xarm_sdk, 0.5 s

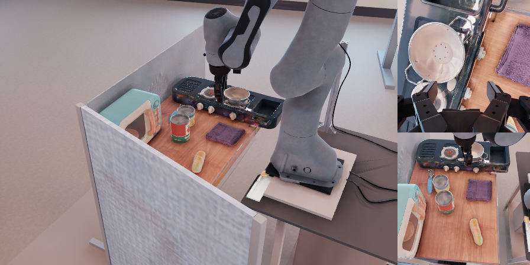R 327 -145 101, 0 -21 -98, -28 94 -21, 71. Camera -233 1043 864, 39 -71 -58, -88 -48 0
arm.set_servo_cartesian([326.6, -145.0, 101.5, -168.1, -3.3, -164.2])
arm.set_gripper_position(706)

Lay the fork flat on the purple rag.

arm.set_servo_cartesian([373.7, -133.0, 101.6, -172.2, -5.9, -143.9])
arm.set_gripper_position(708)
